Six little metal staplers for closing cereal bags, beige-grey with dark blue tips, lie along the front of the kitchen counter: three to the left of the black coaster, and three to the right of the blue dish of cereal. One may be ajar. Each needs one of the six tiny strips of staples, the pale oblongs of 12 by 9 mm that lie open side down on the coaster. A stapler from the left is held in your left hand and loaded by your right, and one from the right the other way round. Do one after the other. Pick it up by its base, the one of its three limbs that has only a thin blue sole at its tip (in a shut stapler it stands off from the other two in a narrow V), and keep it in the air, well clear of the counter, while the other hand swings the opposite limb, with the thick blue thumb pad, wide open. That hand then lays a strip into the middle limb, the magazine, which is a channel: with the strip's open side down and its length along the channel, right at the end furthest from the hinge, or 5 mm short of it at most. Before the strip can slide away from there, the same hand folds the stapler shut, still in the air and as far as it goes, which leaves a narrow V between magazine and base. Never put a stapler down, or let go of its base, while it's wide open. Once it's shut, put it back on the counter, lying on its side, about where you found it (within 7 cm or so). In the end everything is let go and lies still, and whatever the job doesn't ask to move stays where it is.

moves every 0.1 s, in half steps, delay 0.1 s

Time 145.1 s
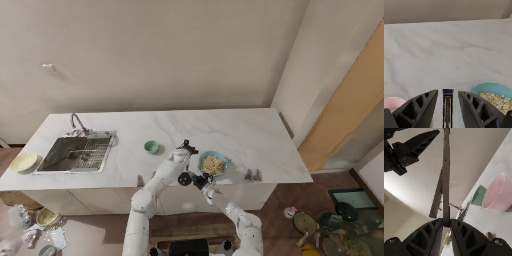C546 R488779421427481566514590542007e568749320 L495758454522558578597494477024e444711334

hold
hold
hold
hold
hold
R514500498 L498470495494502503500
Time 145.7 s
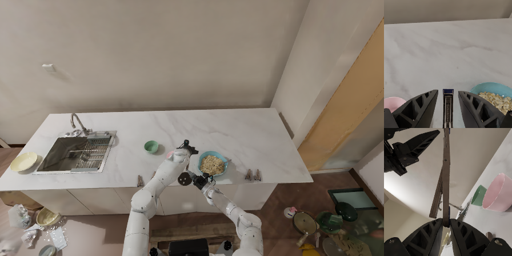C546 R488779421427481566514590542007e569749320 L495758454522559578597494477024e444711334

R530498498 L496442491487504507500
R533500497 L499430497491506504500
R549498496 L494466472489506503491
R565498493 L487496443486508506491
R562500499 L486504450488508505494
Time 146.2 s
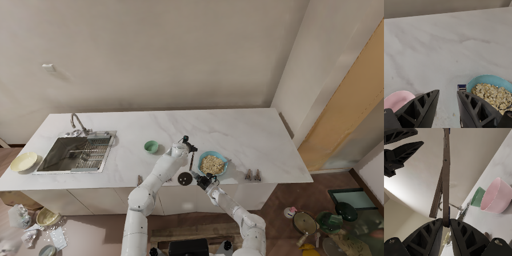C546 R495778420427481566514590542007e573749319 L493750449521568570597497474019e441705335

R546500499502504501494 L495520457492506503500
R533498497 L496542455492506503500
R529500497 L493550458492504503500
R526500498499502502494 L491554461494504503500
R524498497499504502494 L494558461494504503500
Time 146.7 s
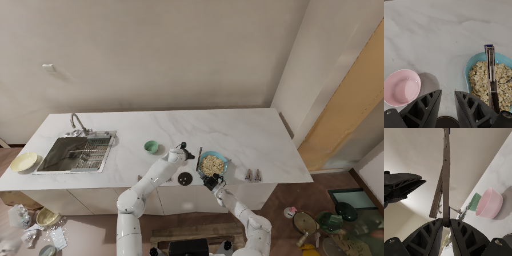C546 R506778420429480567515589543007e579748316 L489758438522574564596498470016e430708332

R520500497 L491556466494504503500
R519500499501502503494e507508488 L494558468495504502500
R519498499501504503494e504508488 L493562467495504502500
R515506497 L494560468494504503500
R513504498 L495558470494504503500
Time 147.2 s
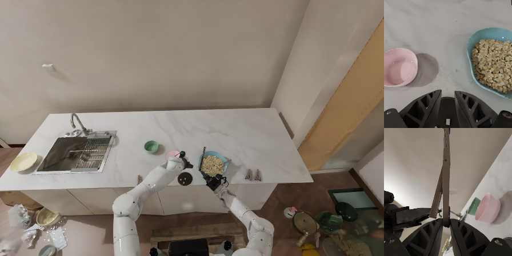C546 R510777419431479569515589543007e581748314 L486773429521578559595499468016e424713330

R513498500501502503494 L494562468495502502500
R512498499 L493560469495502502500
R512502499499504502494 L493562471492504503500
R509502500 L494560472492504503500
R505502498502504501494 L491558475494502503500
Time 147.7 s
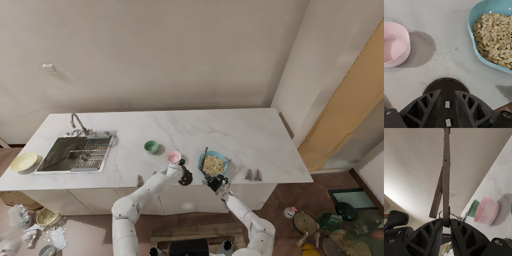C546 R513777419432478570514589542007e582748313 L485788422521582554594499465016e422718328

R504500500 L497536485
L499528488497502501500
L499528488496502500500
L496530486495502502500
L498524490
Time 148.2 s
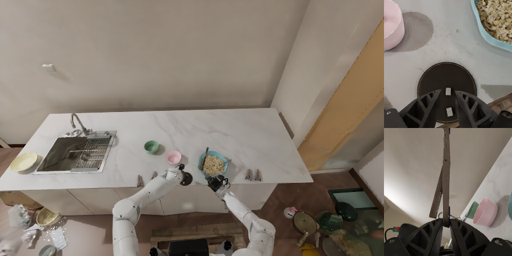C546 R514778419433477571515589543007e582749313 L483797418520584551593499464016e421721327

R498500499499502502494 L502520492497502501500
R500500500 L504518493
L503514495497502501500
L504514493
L502514492497502501500
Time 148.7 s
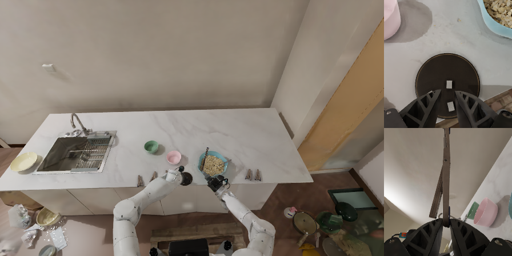C546 R513778419434477571515589543007e582749313 L482801417520585548593499463016e422722327

L503512495
L504506497
L505502498
L505502498
L505502498
L505502498
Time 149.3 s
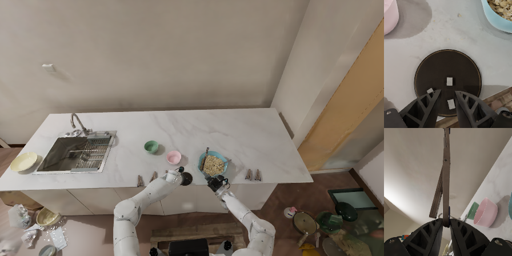C546 R513777419434477572515589543007e582749313 L482803416519586548593499463016e422723327

hold
hold
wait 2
L501504503
L502510505
L502514505
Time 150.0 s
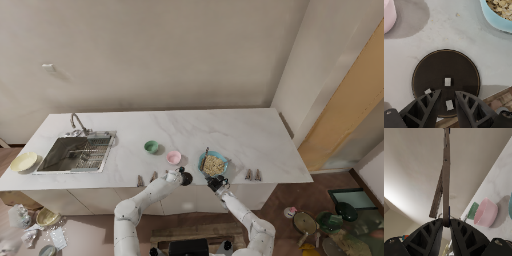C546 R513777419434477572515589543007e582749312 L483804416520586547593499463016e423723327

L502514505
L501512507
L503512508
L503512508
L502512505500502500500
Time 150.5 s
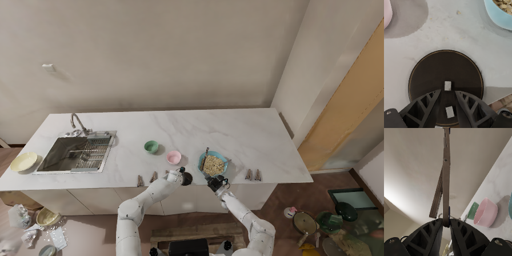C546 R513777419434477572515589543007e582749312 L483807418520586547593499463016e426724328

L500514504
L499514506
L501510503
L499506502
L500504500
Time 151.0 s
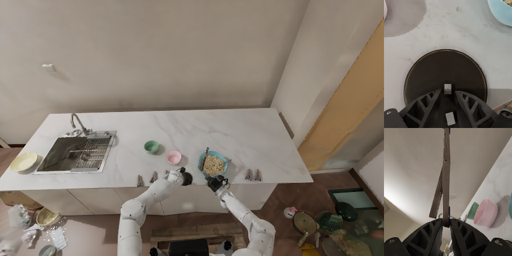C546 R513777419434477572515589543007e582749312 L484810419520586547592499462016e428725328

L500506500
L500506500
L500506500
L498508499
L500500500
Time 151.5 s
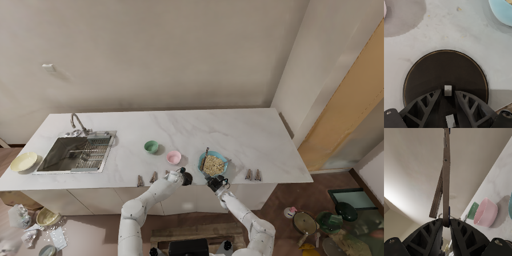C546 R513777419434477572515589543007e582749312 L484810419520585548592499462016e429726328

L500500500
hold
hold
L498500499
L498498499
L498496499
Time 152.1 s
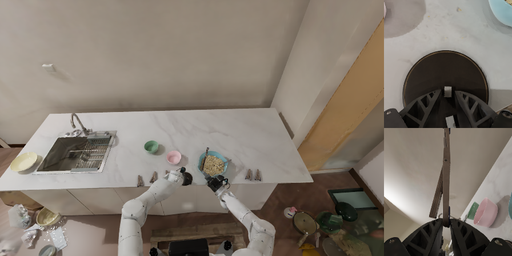C546 R513777419434477572515589543007e582749312 L484810420520586547592499462016e429726328

hold
L499496502503500499491
L497496501503500499491
hold
hold
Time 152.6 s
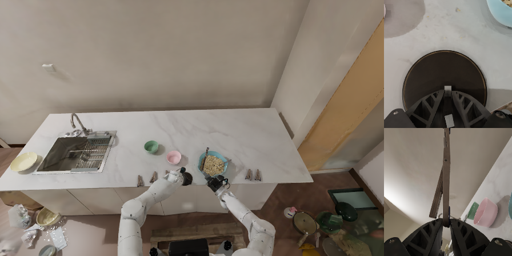C546 R513777419434477572515589543007e582749312 L484810419521585548592499461008e428725328

hold
hold
L499470502
L499440502
L503432504
L506432501500498500500
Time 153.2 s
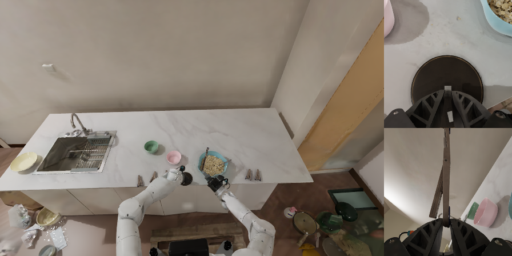C546 R513777419434477572515589543007e582749312 L483803419520585548592499462008e426723328

L504428500
L505430503
R498500499 L504432502501498498500
L505430498
R496500500 L507432499
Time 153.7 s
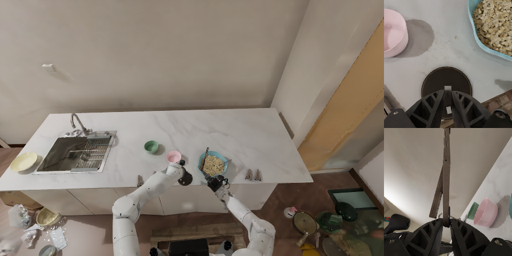C546 R513777419434477572515589543007e582749313 L484786419519586548593499464008e422716329

R481502501 L507432499503498499500
R464502499 L508428497
R460502499 L508434497503498499500
R445500501 L507456499e496464503
R434502501 L509478496501498498500e500468504
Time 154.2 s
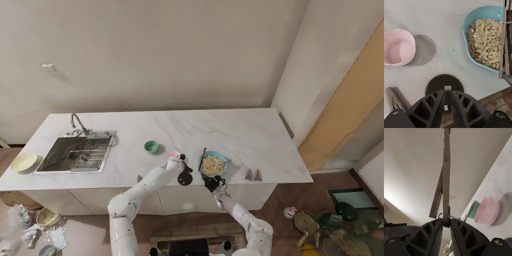C546 R508778419435477572515589542007e579750313 L485770419519585549594499466008e420710329

R432502500 L506486497
R457500500 L504492497
R466500500 L504502497500498500500
R467502503 L506508497
R463500501 L507512495e505490503
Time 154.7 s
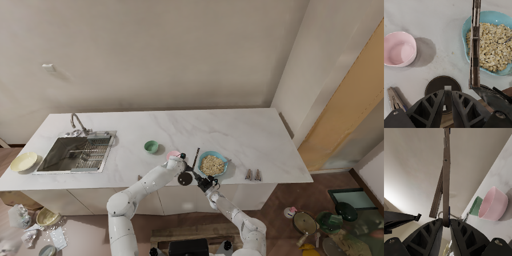C546 R496779420435477572515590542007e572752315 L486768418518585550595499468008e420706329

R470498500 L507512495500498500500e505486503
R477500501e480510499 L504506497
R481502501e481510497 L506504497
R483506498 L505504498
R481506497 L505506498
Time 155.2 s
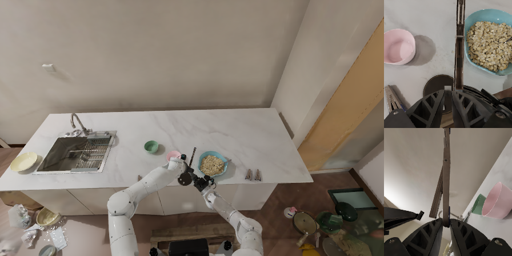C546 R490779420435476572514589543007e568754316 L487770418517585551595499469008e421705330

R482502500 L505508498
R487502500 L504506497
R493500501 L504504497
L504502497e504490502
L504502497e504490502
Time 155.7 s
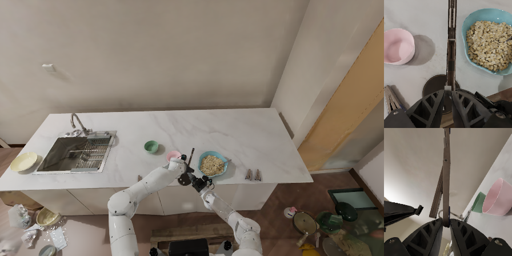C546 R488779420435477572514590542007e566754316 L487771418517585551595499469008e421705330

hold
L504502500
L503502499
hold
hold
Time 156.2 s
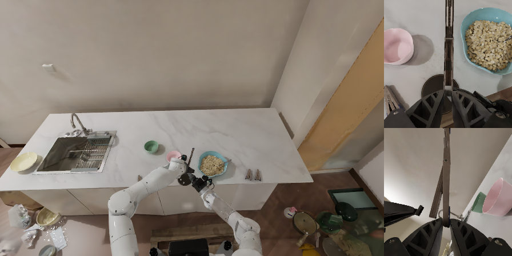C546 R488779420434477572514589542007e566754316 L488771418517585550595499469008e421704330

hold
hold
L505504507
L509506514
L509508514
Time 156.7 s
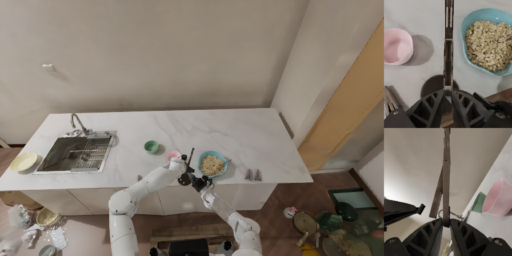C546 R487779420434477572514589542007e566754316 L488771418518584551595499469008e422704330

L503512506
L501514503
L498510499
L498506499
L496504500
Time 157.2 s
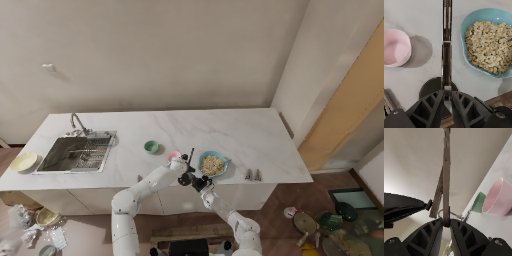C546 R487779420434477572515589542007e566754316 L489773420518585551595499469008e424705331

L493504501e502488501
L490504502e502488501
L489502503
L492502503
L495500502
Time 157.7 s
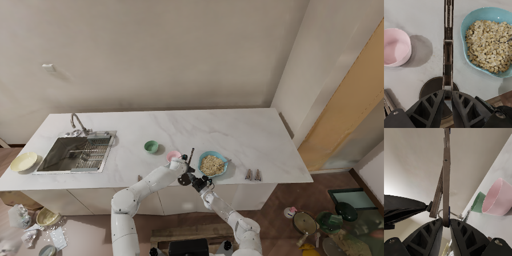C546 R488780420434477572515589542007e566754316 L489773420518585550595499469008e424704331

L497502501
L500502500
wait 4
L497502501499498502505
L497500501500498500505
hold
L498498499
L499488497
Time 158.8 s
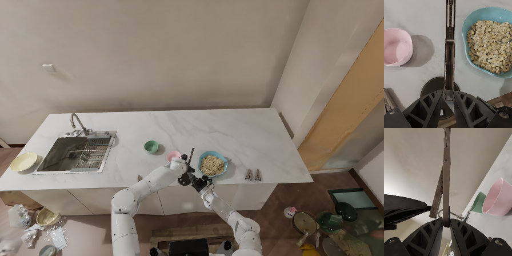C546 R487779420434477572515589542007e566754316 L488774420517585551595499469012e424704331

L500480496
L499470497500500500519
L499466497500500500520
L498476499500500500511
L500490500
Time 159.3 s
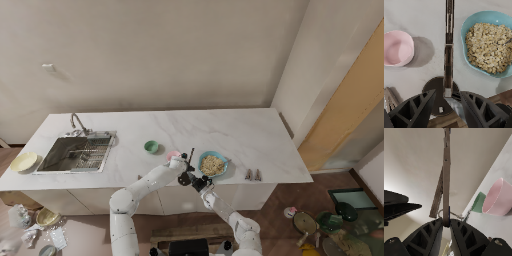C546 R487779420434477572515589542007e566754316 L488769419517585550595499469030e423702331

hold
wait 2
L508488527505500498500
L516478556514500496500
L519478555514500496500
L519482555512498495500
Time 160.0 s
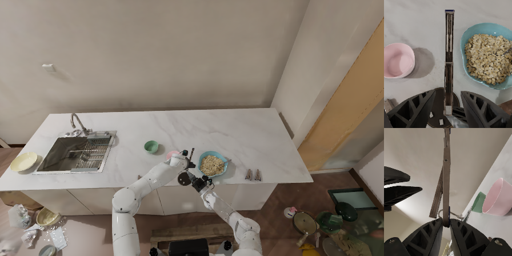C546 R487779420434477572515589542007e566754316 L490765426518582555595499469031e427701332

L522480561514498494500
L519484555514500496500
L516486556515500497500
L518488564519498494500
L518492552516498495500
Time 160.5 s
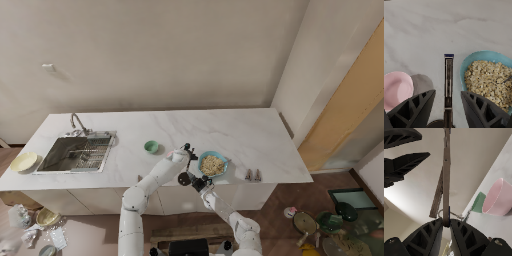C546 R487779420434477572515589542007e566754316 L495760441522572566595499469031e436702334

L515500549519498494500
L517504554527500492500
L513520541516500495500
L507530529
L505518521
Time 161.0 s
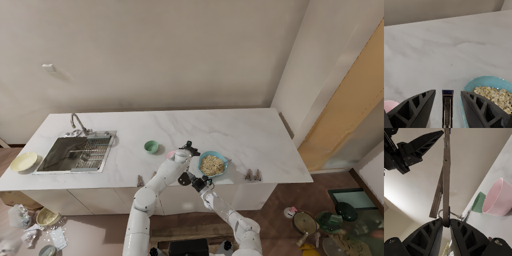C546 R487779420434477572515589542007e566754316 L500761454526559576595499469031e446707335

L499512511
L497506505
L502504501
L502504501500500500479
L502504501500500500479
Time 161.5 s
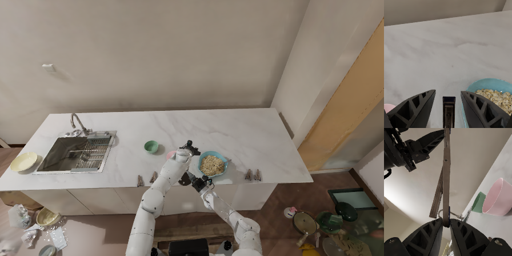C546 R487779420434477572515589542007e566754316 L500762456525559577595499470026e454709334

L503504499500502500488
L501502498499502502494
L499500497500500500495
L499498497500500500495
L499488493497500501504
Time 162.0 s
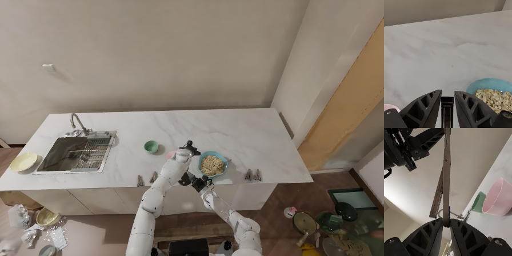C546 R487779420434477572515589543007e566754316 L500762456525559577595499469016e453709334

L498478490
L496466478495502502500
L492458469490502502500
L490460459489502503490e442482499
L490464454489500503490e442490494
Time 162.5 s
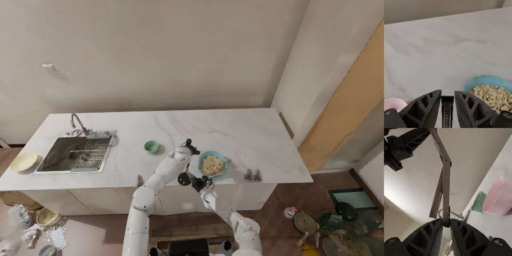C546 R487779420434477571514589543007e566754316 L498755451524563574595500470016e444704335

L490474450489500499504
L488480446490502502500
L487490443489502503490
L487498443489502503490
L484508444489502503490
